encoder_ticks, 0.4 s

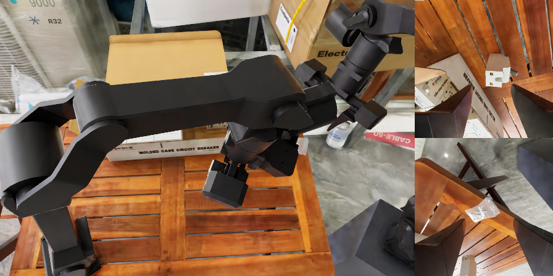R joints -37 101 73 -70 -18 66, 258 -185 73, -21 27 -94, -80 -61 1, 54. L joints -14 103 87 -77 -14 42, 145 24 122, 21 14 -97, -91 40 -14, 44. Camera -111 80 636, 51 -3 -86, -5 -100 1
1625,3198,2876,1250,1839,2801,54,1894,3223,3039,1169,1890,2526,44

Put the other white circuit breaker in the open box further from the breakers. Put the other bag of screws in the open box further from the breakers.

1697,3234,2789,1395,1832,2864,45,1916,3324,3037,1148,1889,2533,43
